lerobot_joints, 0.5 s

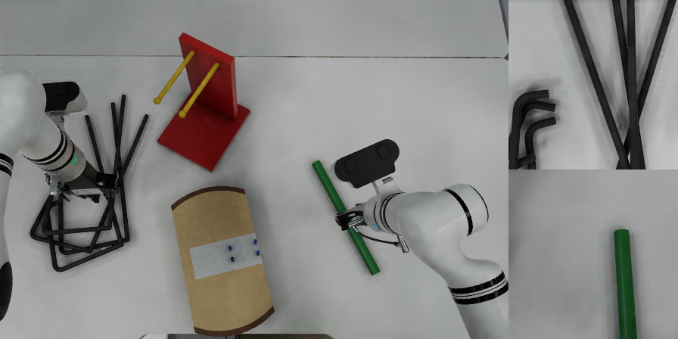R joints 23 116 -95 -88 -159 -86 178, 368 -185 57, 26 11 -96, 41 -91 1, 32. L joints -56 -107 65 37 160 92 -181, 394 262 79, -5 -7 -100, 4 -100 7, 19. Camera 156 -1 864, 34 -1 -94, 0 -100 1
{"right_j1.pos": 23.0, "right_j2.pos": 116.4, "right_j3.pos": -95.3, "right_j4.pos": -88.3, "right_j5.pos": -158.5, "right_j6.pos": -86.4, "right_j7.pos": 177.7, "right_grip.pos": 51, "left_j1.pos": -55.7, "left_j2.pos": -107.1, "left_j3.pos": 65.0, "left_j4.pos": 37.2, "left_j5.pos": 160.3, "left_j6.pos": 91.9, "left_j7.pos": -181.0, "left_grip.pos": 30}

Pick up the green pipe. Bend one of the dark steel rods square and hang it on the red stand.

{"right_j1.pos": 23.0, "right_j2.pos": 116.9, "right_j3.pos": -96.2, "right_j4.pos": -84.3, "right_j5.pos": -158.8, "right_j6.pos": -82.4, "right_j7.pos": 177.2, "right_grip.pos": 51, "left_j1.pos": -55.8, "left_j2.pos": -107.9, "left_j3.pos": 65.1, "left_j4.pos": 34.0, "left_j5.pos": 160.6, "left_j6.pos": 88.4, "left_j7.pos": -180.5, "left_grip.pos": 29}
